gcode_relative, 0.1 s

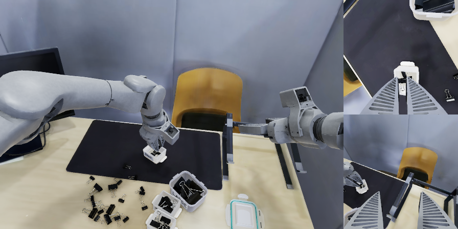R 595 -211 290, 70 32 -64, 42 -91 0, 88. L 666 98 73, 27 -5 -96, -80 55 -25, 16. Camera 20 12 800, 76 5 -65, 9 -100 3

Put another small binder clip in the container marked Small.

T1 G91 G1 X0.0 Y0.0 Z0.0 A0.0 B0.0 C0.0 S90.2
T2 G91 G1 X-0.2 Y-0.4 Z-5.9 A0.0 B0.0 C0.0 S8.9
